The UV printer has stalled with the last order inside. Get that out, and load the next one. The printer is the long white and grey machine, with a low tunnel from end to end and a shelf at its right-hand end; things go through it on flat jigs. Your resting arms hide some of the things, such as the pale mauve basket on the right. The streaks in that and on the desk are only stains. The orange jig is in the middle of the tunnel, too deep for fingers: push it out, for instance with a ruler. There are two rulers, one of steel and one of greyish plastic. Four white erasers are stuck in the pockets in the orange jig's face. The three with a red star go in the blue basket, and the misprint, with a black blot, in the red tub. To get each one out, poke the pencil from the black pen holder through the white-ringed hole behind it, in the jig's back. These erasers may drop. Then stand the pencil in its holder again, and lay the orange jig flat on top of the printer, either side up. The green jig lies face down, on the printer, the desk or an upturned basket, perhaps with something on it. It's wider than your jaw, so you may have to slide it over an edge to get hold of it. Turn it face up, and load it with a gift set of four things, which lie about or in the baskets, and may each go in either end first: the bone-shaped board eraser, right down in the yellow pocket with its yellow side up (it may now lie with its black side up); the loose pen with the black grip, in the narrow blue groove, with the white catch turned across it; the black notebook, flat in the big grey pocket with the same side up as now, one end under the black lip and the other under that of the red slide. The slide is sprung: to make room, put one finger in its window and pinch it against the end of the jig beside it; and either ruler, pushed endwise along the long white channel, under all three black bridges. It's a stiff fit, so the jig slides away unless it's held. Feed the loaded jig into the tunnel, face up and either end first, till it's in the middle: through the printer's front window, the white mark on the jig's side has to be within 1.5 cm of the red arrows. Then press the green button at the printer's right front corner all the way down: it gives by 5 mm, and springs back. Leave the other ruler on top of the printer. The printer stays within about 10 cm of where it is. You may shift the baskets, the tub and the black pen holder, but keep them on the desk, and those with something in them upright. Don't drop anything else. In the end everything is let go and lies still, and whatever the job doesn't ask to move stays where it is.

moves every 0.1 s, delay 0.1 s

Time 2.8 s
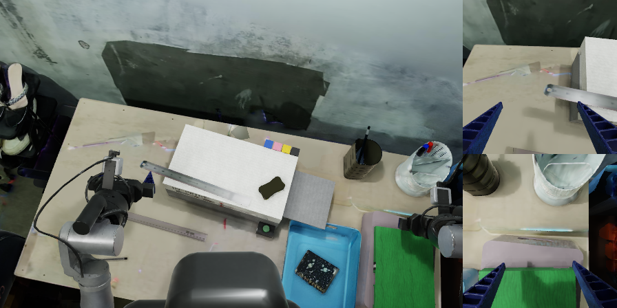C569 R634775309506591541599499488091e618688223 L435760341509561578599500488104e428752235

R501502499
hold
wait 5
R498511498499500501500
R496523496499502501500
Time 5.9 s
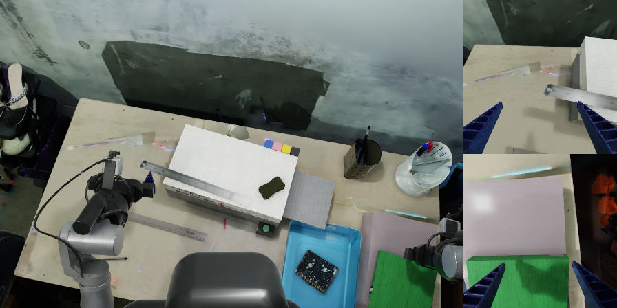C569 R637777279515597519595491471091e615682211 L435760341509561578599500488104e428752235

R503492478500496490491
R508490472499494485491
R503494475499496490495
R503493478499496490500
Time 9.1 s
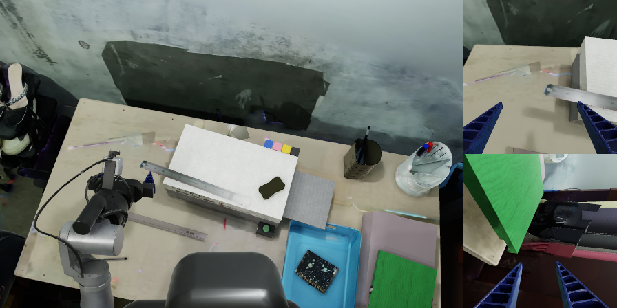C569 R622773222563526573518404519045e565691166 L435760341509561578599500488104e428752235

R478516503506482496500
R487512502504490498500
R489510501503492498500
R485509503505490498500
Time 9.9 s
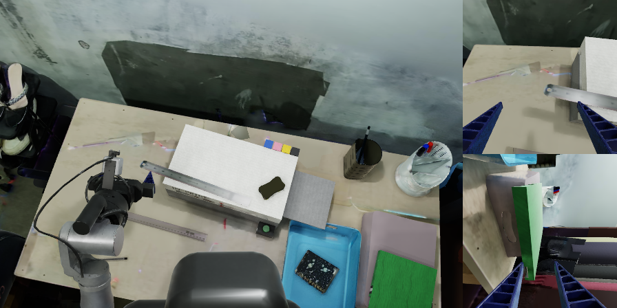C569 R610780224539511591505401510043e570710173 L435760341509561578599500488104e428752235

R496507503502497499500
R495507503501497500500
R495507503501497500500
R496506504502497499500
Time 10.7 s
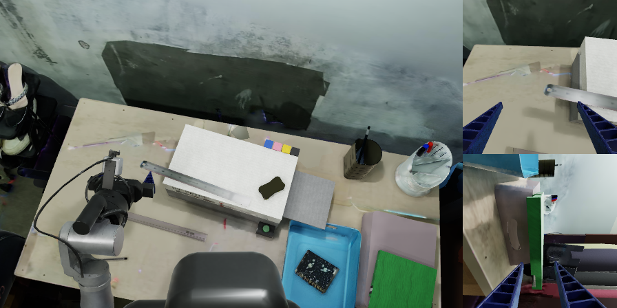C569 R608784226534507594501400507043e569719178 L435760341509561578599500488104e428752235

R498501501
hold
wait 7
R502500505
R505500510500499501500
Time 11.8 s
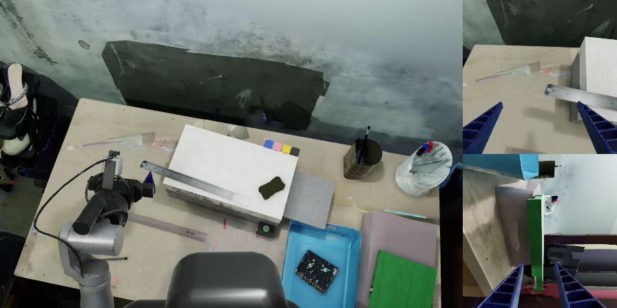C569 R608785227534507594502400507043e570719178 L435760341509561578599500488104e428752235

R508500519
R511500526
R511499530
R511499529
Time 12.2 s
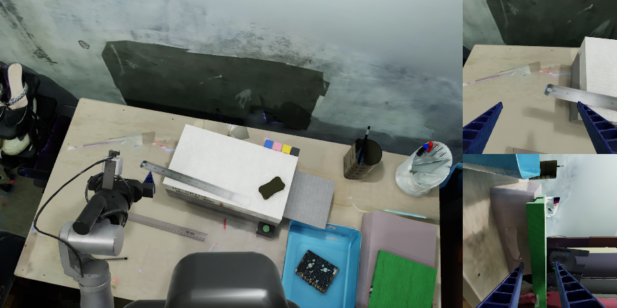C569 R611786235532508594503400507043e573718178 L435760341509561578599500488104e428752235

R511500529
R510500529
R507498519
R504495507500500499492
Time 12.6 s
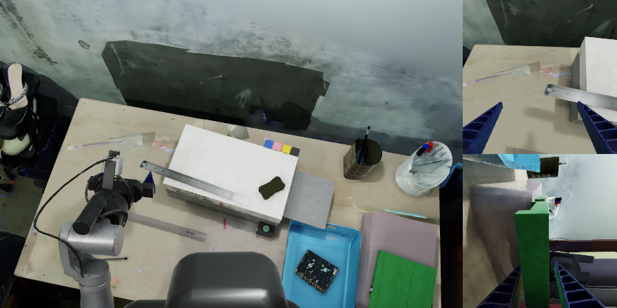C569 R614786246532508594503400507043e576718180 L435760341509561578599500488104e428752235

R503493501500500499492
R503492500500500499487
R503492500500500500491
R503494500500501500469
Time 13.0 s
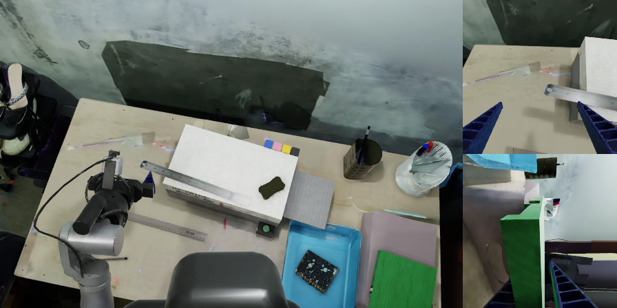C569 R615784247532507594503400507030e577716179 L435760341509561578599500488104e428752235

R502497500500501499473
R502499500500500499482
R502499499500500499483
R502500500500500500483
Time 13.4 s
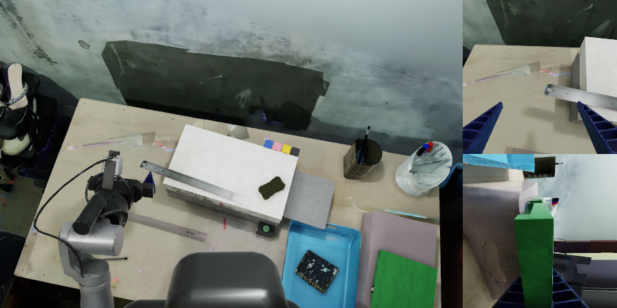C569 R615783247532507594503400507019e577714178 L435760341509561578599500488104e428752235

R501484500
R501469500
R503476499
R502491500
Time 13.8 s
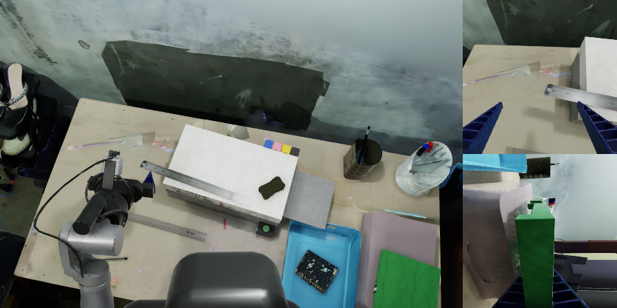C569 R615777247532508594503400507019e578709176 L435760341509561578599500488104e428752235

R502498500
R502498501
R502498501
R501498500
R501498500
R502499500
R502499500
R502499500
R501499501
R501498501
R501498500
R502499500
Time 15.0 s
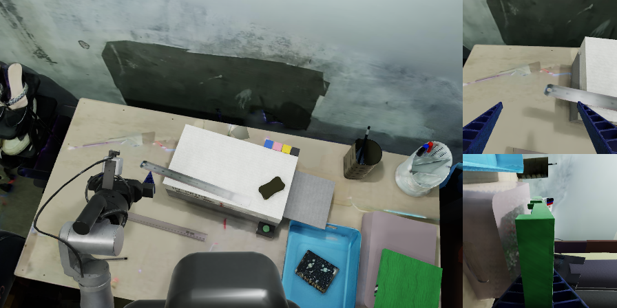C569 R615776247532507594503400507019e578707175 L435760341509561578599500488104e428752235

R502499500
R502499500
R501498501
R501498501
R502499500
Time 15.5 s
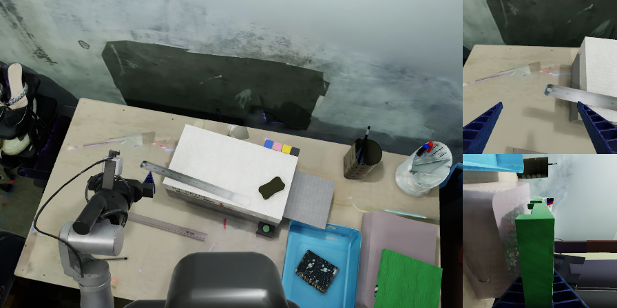C569 R615776247532507594503400507019e578707175 L435760341509561578599500488104e428752235

R502499500
R502499500
R501498501
R501499501
R502499500
R502499500
R501498501
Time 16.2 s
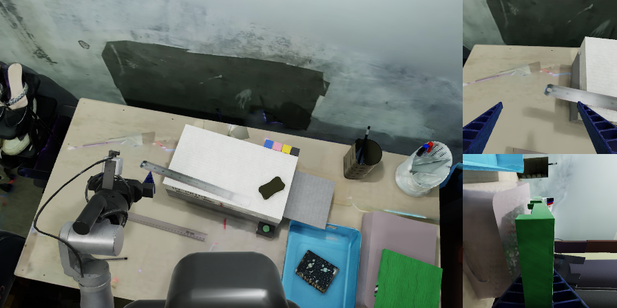C569 R615776247532508594503400507019e578707175 L435760341509561578599500488104e428752235

R501498501
R502499500
R502499500
R502499500
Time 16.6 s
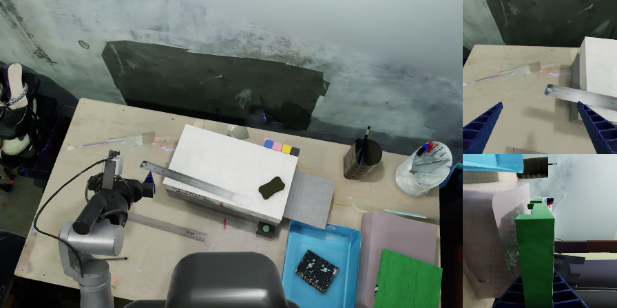C569 R615776247532508594503400507019e578707175 L435760341509561578599500488104e428752234

R501499500
R501498500
R488494508500496500490 L503502495503502503492
R475490514501491501490 L505505490506505506492
R468489517501489502490 L507508487507506507495e483495462
R478492511500492501490 L505505490505504505500e476493473
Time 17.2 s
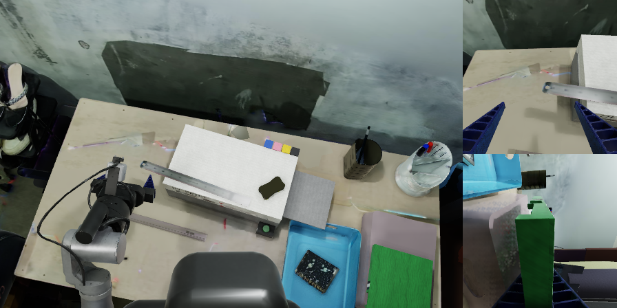C569 R609774251525507597504400507019e579705175 L436761339510557582599506484097e427752228

R478492511500492501490 L506506489504504506500
R472491514500490502490 L507504489506505508500
R467489517501489502490 L508507487506505508500e487489469
R478492511501493501490 L505505491504504505500e483490479
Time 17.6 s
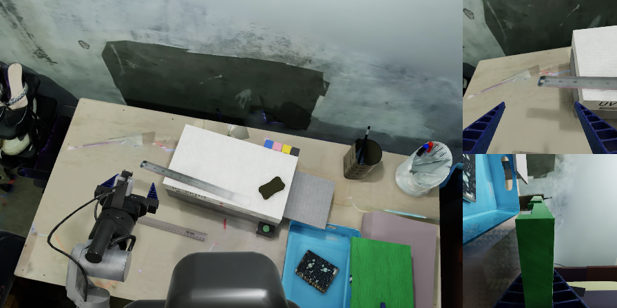C569 R598770257511507599505400507019e582702175 L438762335509550586596517479097e422749216

R478493512501493501490 L507505490504505506491
R472492515501490501490e513495507 L507503489506505507491
R468490518501489501490e515495508 L508506486506505508494
R478493513501493501490 L505504490504504506500e494491483
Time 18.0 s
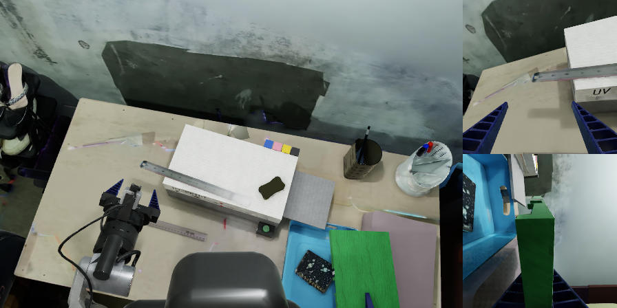C569 R588767262499506600506400506019e586700177 L440764331511543589593529475089e418745207

R477492513501493500490 L506504490504504505500e492490485
R472492516501491500490 L506503490506505507500
R468490519502490500490 L507506486505505508500
R478493513502493500490 L504505490503504506500
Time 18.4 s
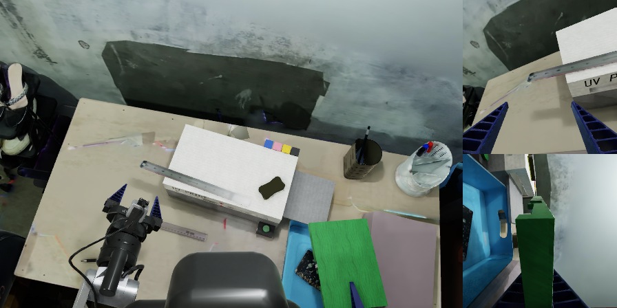C569 R578765269488506599505400506019e589699179 L443764327513537592588539472088e417741200

R478493514502493500490 L505504490503504505490
R472494517501491500490 L506501490505505507490
R468491520503490500490 L507503487506506508494
R478494514502494499490 L505503491504504506500
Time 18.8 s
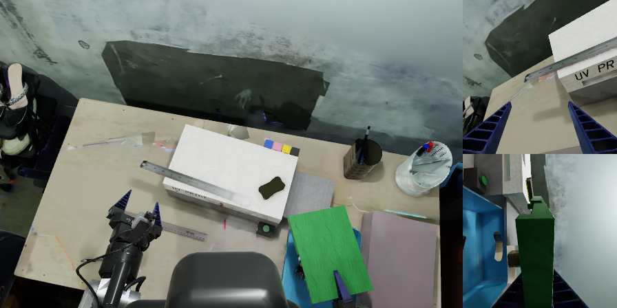C569 R567762275476504597505400505019e592701181 L445764323516531594581550470079e417738194

R478495514502494499490 L505503490503504506500
R473494517502492499490e509509513 L507498490505506507500
R468492521504491499490e510512515 L507500487505506508500
R478494515503494500490 L504501491503504506500
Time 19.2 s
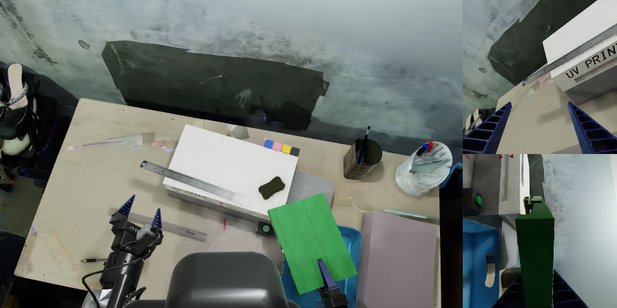C569 R557761282466502594502400503019e594704185 L447763319520525595574560468079e417734189

R478495514502494499490 L504500491503505505490
R472495516502493498490 L506496490505506507490
R467492519503491499490 L506497489505507508494
R477494514502494500490 L504499492504505505500
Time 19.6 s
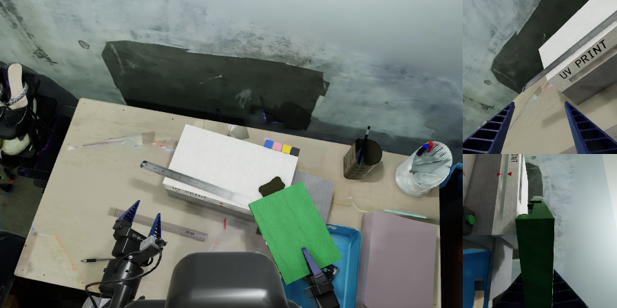C569 R547759289458500591501400501019e596708189 L449762316526520594565568467070e416731186

R477494513502494500490 L504498493504505505500
R471495515501492499490 L505496491505506507500
R467492518502491499490 L506496490505507508500
R477494512502494500490 L504499493503504506500
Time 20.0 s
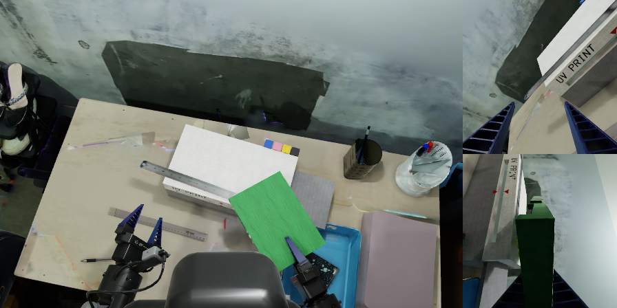C569 R537758296449500586500400500019e598713194 L452760312533516593557576468070e414728184

R477494511501494500490 L504498494504504505491
R470496514500493500490e505513521 L506496493506506506491
R466492517501491500490e505516526 L506497491506507508494
R475494510501493500490 L504499494503505506500
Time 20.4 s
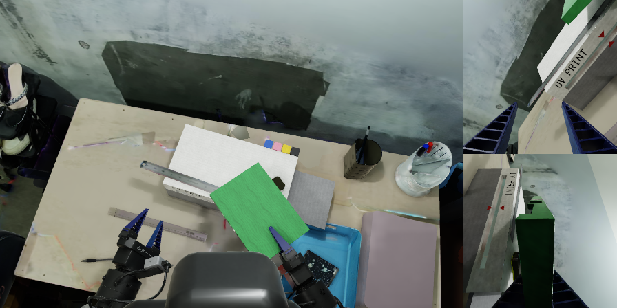C569 R526757301441500580499400499019e599719200 L454758309539511591547583470062e413727183

R476494510501494500490 L505499495503505505500
R470496512500492500490 L507496494506507507500
R466492515501491501490 L508496493506507508500
R476494511500494500490 L505499496504505505500
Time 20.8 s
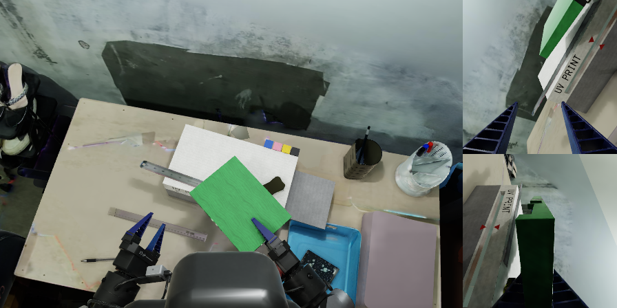C569 R513755307431500572499400499019e599725210 L458756306547508588535589473061e411725184

R476495510500494500490 L506498496504505504492
R470494512500492501490 L507498496505506507492
R466493515500491501490 L509497495506507507495
R476495511500494500490 L506498497505506505500
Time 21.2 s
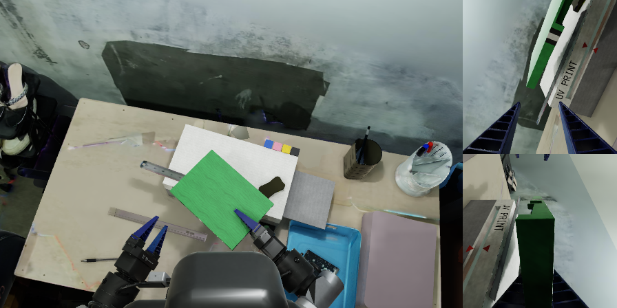C569 R504754312425501566499400500019e599729217 L460755305553506585528593476054e409725184

R490497505 L509498497506508507500
R498499500 L514497495509511510500
L516496495510512510492
L515497495511513510492
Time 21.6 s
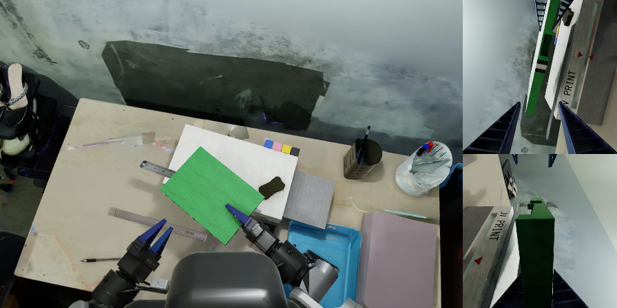C569 R500753314423501563499400499019e598731223 L465754303563503578515598484053e405725188

L515497496510512509495
L512498498508509507500
L511498498507507505500
L507499499505504503500
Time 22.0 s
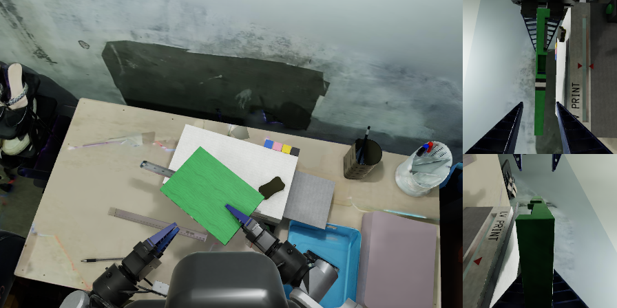C569 R499753314423500563499400499019e598731222 L471752301574500568502600497047e401727193

L505500501502502502500
L505501503
L505500504
L506499504
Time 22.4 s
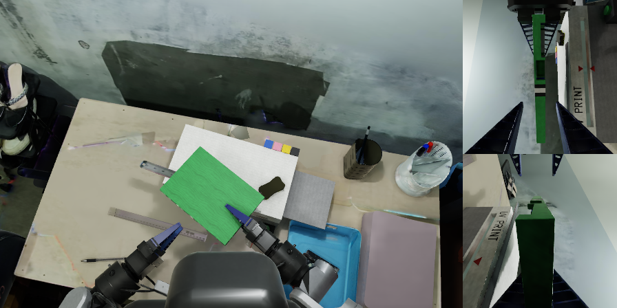C569 R499753314423500563499400500019e598731222 L473752302576500566500600500047e401728195

L506499504
L504499502
L502499501
hold
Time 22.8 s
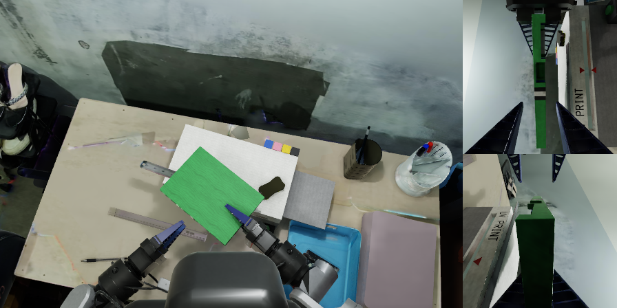C569 R499753314423500563499400500019e598731222 L474752303576500565500600500047e400729197

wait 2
L505500505500501500500
L510500510
L514500513500501500500
L515501513
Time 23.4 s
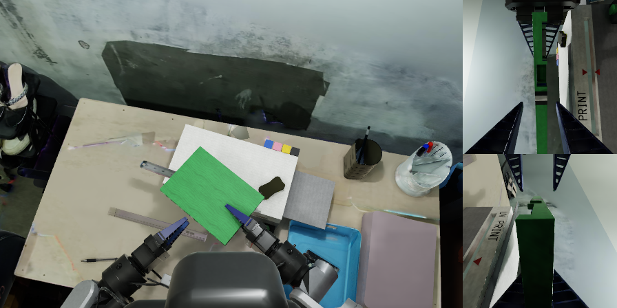C569 R499753314423500563499400500019e598731222 L478752306576500565500600500047e400731200

L514501512
L508501507
L506501506
L506501507
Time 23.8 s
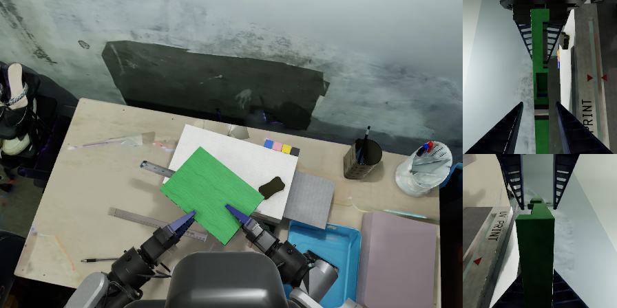C569 R499753314423500563499400500019e598731222 L482752309576500564500600500047e400734205

L507501506
L506501505
L505501505
L505501505
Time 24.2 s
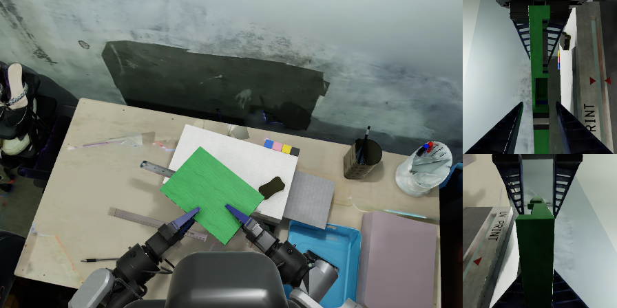C569 R499753314423500563499400500019e598731222 L485752311576500564500600500047e400736208

L505501504
L504501504
L502501502500500500460
L500502501500500500460
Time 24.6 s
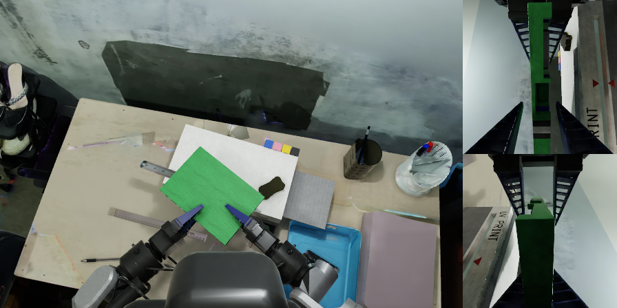C569 R499753314423500563499400500019e598731222 L487752313576500564500600500034e401737210

L500502500500500500468
L500501500500500500484
L500501500500500500484
L500501500500500500484
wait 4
R500500500500500500532
R500500500500500500532
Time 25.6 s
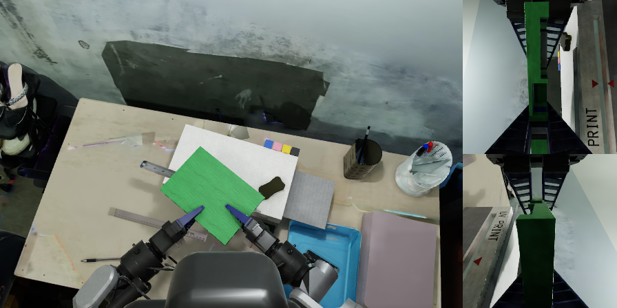C569 R499753314423500563499400500021e598731222 L487752313576500564500600500018e401737210

R500500501500500500525
R500500501500500500506
hold
hold
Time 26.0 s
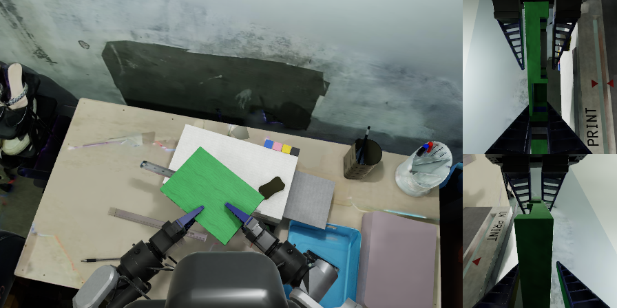C569 R499753314422500563499400499049e598731223 L487753313576500564500600500018e401737210

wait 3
L485499500
L470499500
L461502502
L476502502
L476502502
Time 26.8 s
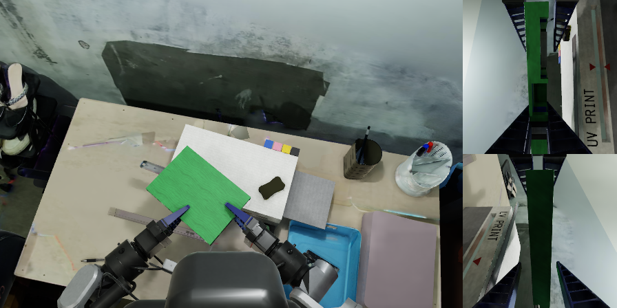C569 R499753314422500563499400499049e598731223 L476752313577500564500600500018e398734208

L469500500
L461503501
L476502501
R500501500501498495500 L477499502
